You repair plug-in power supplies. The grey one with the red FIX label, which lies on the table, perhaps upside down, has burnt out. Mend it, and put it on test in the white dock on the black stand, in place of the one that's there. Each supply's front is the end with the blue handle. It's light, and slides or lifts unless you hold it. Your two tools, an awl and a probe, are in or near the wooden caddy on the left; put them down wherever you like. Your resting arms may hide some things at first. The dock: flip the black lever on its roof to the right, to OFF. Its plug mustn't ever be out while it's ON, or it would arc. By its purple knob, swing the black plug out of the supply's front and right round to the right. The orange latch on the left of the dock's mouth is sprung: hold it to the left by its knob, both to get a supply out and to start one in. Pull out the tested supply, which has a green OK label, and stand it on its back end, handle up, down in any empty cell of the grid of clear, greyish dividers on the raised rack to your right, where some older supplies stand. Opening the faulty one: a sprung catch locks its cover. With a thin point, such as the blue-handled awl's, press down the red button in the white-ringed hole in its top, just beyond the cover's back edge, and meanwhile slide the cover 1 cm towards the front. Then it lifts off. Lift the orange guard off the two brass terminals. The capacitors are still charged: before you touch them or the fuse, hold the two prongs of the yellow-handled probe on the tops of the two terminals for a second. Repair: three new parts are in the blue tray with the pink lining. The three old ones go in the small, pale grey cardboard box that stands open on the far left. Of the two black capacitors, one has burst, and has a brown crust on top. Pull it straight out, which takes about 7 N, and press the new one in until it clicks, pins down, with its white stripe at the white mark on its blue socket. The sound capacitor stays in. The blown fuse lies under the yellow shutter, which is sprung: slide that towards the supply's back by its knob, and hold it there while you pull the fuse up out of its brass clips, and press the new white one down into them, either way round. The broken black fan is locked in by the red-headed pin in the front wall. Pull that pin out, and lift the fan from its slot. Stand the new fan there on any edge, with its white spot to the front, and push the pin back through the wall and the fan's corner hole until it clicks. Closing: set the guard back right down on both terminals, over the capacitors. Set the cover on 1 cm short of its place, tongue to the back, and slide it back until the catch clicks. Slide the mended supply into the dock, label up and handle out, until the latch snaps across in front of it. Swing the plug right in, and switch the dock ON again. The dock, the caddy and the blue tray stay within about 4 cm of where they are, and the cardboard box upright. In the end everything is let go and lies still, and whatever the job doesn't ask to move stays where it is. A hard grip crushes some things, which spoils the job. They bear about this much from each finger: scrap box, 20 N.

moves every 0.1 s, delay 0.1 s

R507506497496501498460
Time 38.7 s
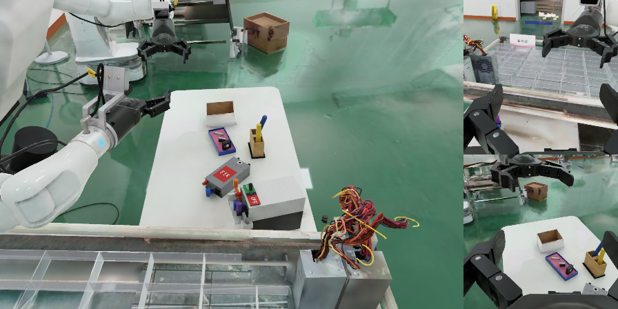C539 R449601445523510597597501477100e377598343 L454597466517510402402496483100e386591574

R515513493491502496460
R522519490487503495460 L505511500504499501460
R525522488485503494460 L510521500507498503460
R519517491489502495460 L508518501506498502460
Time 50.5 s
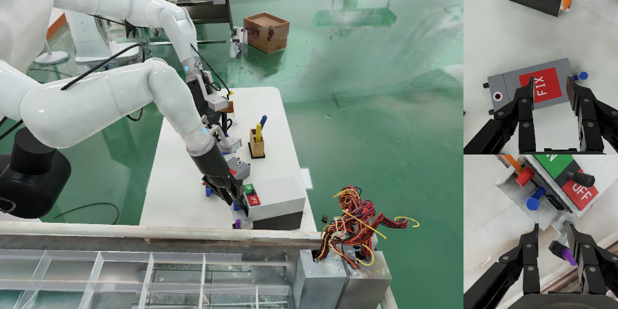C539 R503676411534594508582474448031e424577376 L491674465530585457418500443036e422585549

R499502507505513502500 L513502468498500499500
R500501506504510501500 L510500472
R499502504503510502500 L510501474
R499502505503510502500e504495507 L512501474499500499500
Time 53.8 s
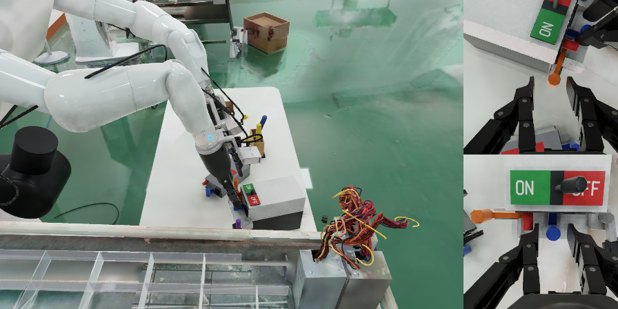C539 R504683419528596507526500403031e427577388 L502680438533582453418500443036e430587526

R499509499 L500506496
R500509499 L501505496e501498499
R499509499 L500505495499500499500e501498499
R499507499e499500497 L501503496
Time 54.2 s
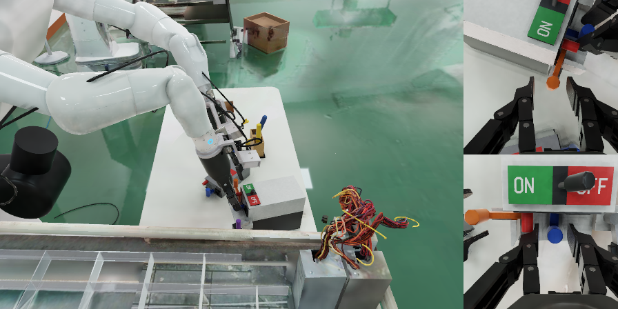C539 R504686420528596507526500403031e427579388 L503682437533582453418500443036e430587525

R499504499500501500469 L499502499500500500472
R498503501501501500469 L499501500500500500472
R499502499500500500480 L499501499500501500483
R499502498500500500485 L500500499500501500494
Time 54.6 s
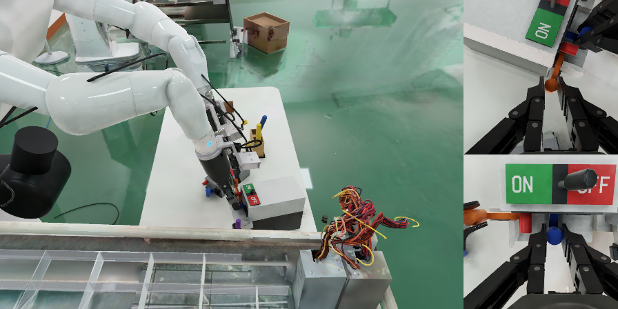C539 R503687420529596507525500403016e427579388 L503683437533581452418500443015e430587525

R499502498500500500485 L500500499500500500494
R499501499500500500485 L500501500500500500494
R499501499
R499501499
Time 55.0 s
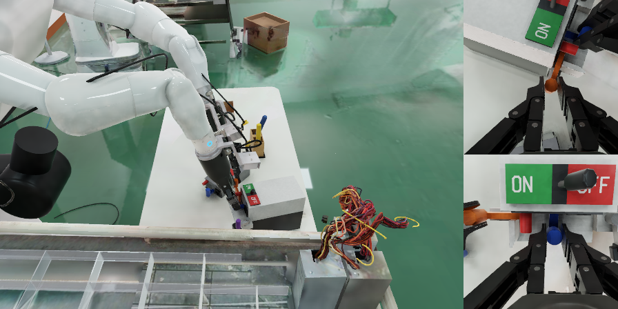C539 R503687420529595507525500403016e427579388 L503683437533581452418500443015e430587525

hold
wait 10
L499500504
L498500508
L497501511
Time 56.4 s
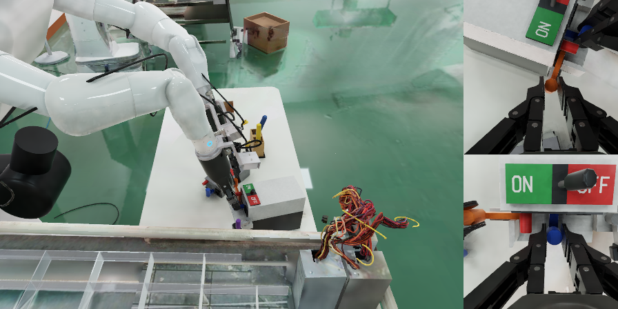C539 R503687420529595507525500403016e427579387 L503683437533581452418500443015e430587526

L497501511
L498500507
L499501503
R493501497499500502490
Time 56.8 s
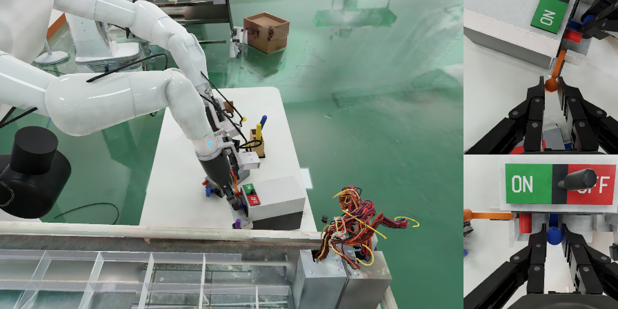C539 R503687420529595507525500403016e427579387 L502683440533581452418500443015e429587529

R486501496499500504490
R475502493498500507490
R468502491497500509490
R464502490497500510490
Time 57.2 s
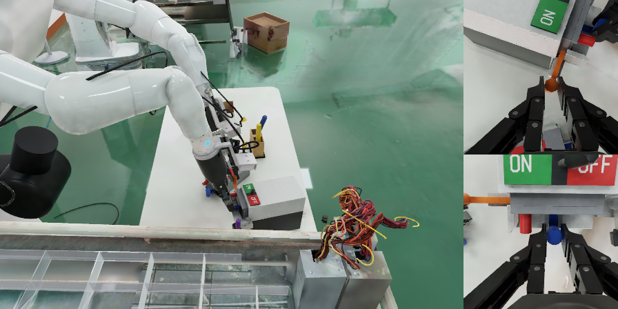C539 R498687418524597506525500403016e427578387 L502683440533581452418500443015e429587529

R463501491498500510490 Le502494501
R463501491498500509490 Le502494501
R463501490498500509490
R463501490498500507490e497493485
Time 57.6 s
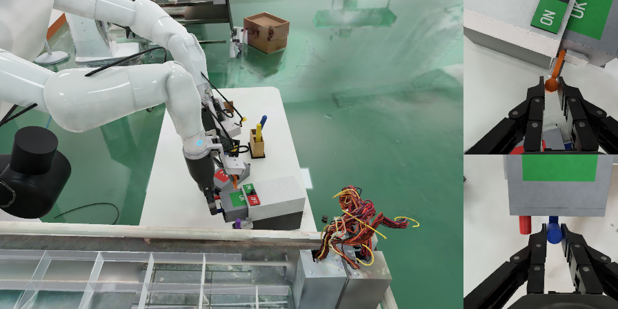C539 R485688415512599503525500403016e427576387 L502683440533581452418500443015e430586529

R464500490498500505490e495493479
R478500492499499503490
R482499493
R480499494
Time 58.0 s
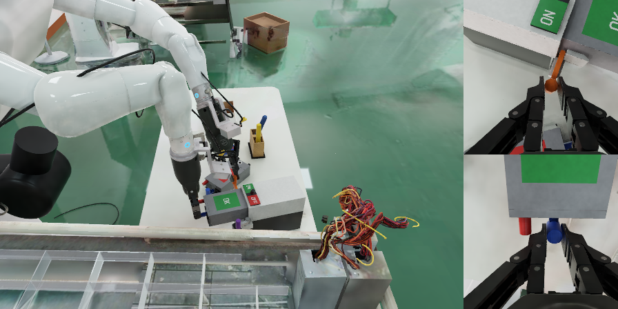C539 R473688412506600501525500403016e426575381 L502683440533581452418500443015e430586529

R481499493
R489499495e497491488
R492499496e499488491
R491498497
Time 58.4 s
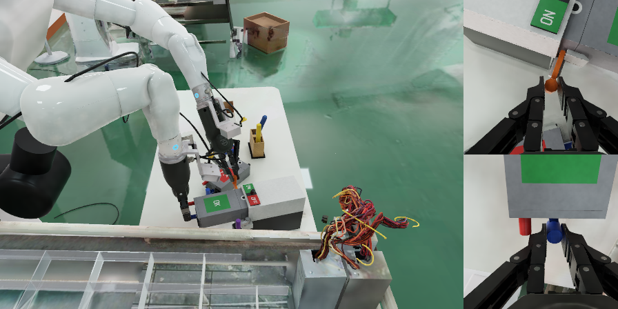C539 R467689410506600501525500403016e424574374 L502683440533581452418500443015e430586529

R492498498
R494498498
R495498497 Le502495500
R495498497e499491494 Le502494500
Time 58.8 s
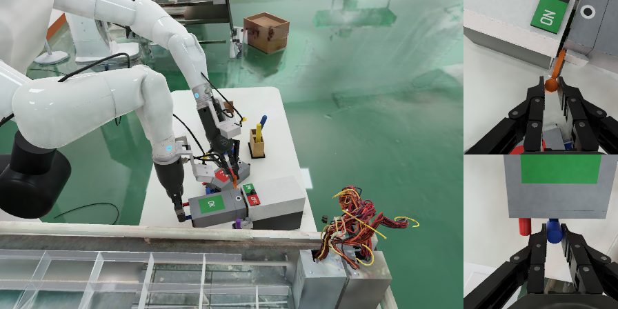C539 R463689409505600501526500403016e423573371 L502683440533581452418500443015e430586529

R495498497e499490494
R497497499
R500497500
R502497501
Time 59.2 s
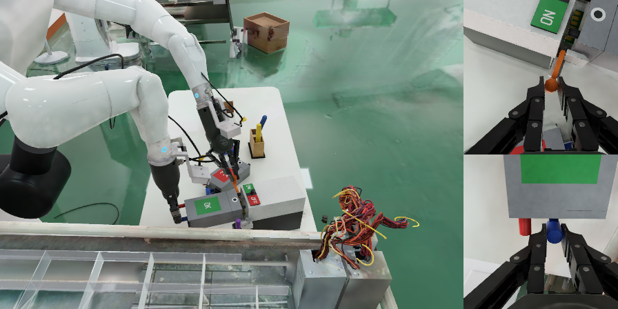C539 R460689408505600501526499403016e422571369 L502683440533581452418500443015e430584530

R503497500
R503497500
R503497500
R502498500
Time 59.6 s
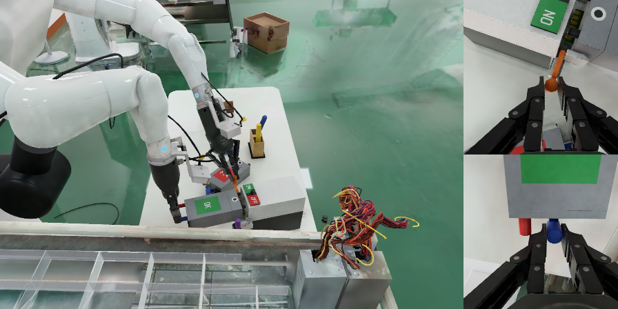C539 R461688408505600501526499403016e422571369 L502683440533581452418500443015e430584530

hold
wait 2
R496486500
R492473499
R496466498
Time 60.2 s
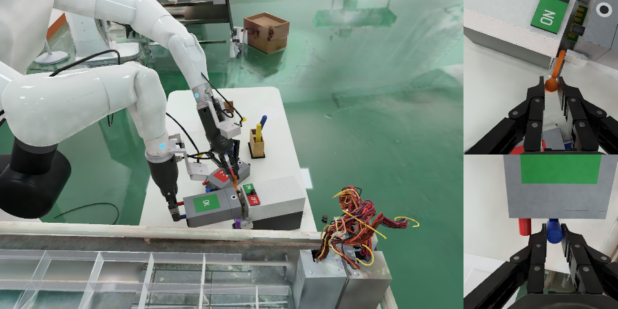C539 R460684408506600501526499403016e422568368 L502683440533581452418500443015e430584530

R499465497
R501464499500499500490e501466500
R500478500e501471501
R500478495499496501490 L501500497
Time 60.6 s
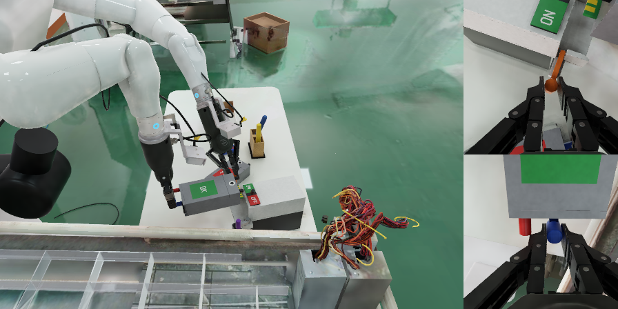C539 R459671407506600501527500404016e421558366 L502683440533581452418500443015e430584529

R496472490498492503490 L502500495
R499466489498491502490 L502500493
R499480495499495501490e498476503 L501500496
R498481492499493502490e498474504 L501500495
